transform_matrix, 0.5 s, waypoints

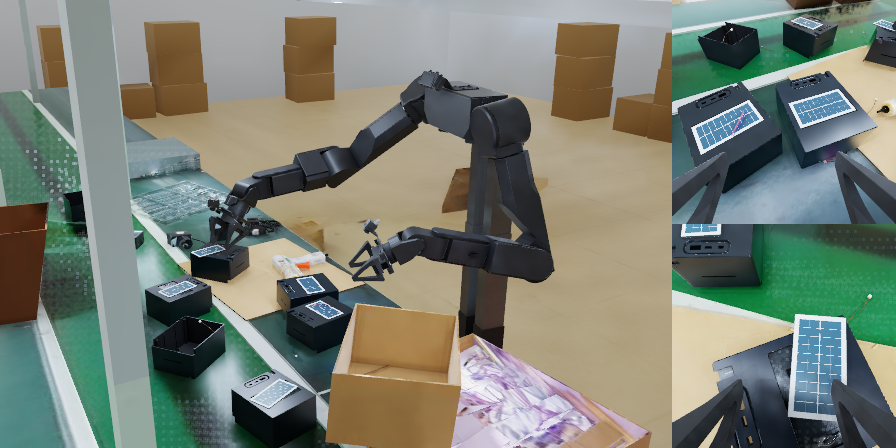R 656 -223 109, 55 28 -79, 45 -89 0, 67. L 381 169 143, 86 -23 -45, -26 -96 0, 84. Camera 971 1695 867, -31 -89 -34, -94 33 0
right matrix: 0.703 0.450 0.551 0.656 0.352 -0.893 0.279 -0.223 0.618 -0.002 -0.786 0.109; gripper: 0.067
left matrix: 0.438 -0.263 0.859 0.381 -0.120 -0.965 -0.234 0.169 0.891 -0.001 -0.454 0.143; gripper: 0.084

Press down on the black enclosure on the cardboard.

right matrix: 0.715 0.385 0.583 0.671 0.297 -0.923 0.244 -0.243 0.632 -0.002 -0.775 0.112; gripper: 0.068
left matrix: 0.438 -0.263 0.859 0.381 -0.120 -0.965 -0.235 0.169 0.891 0.000 -0.454 0.144; gripper: 0.085
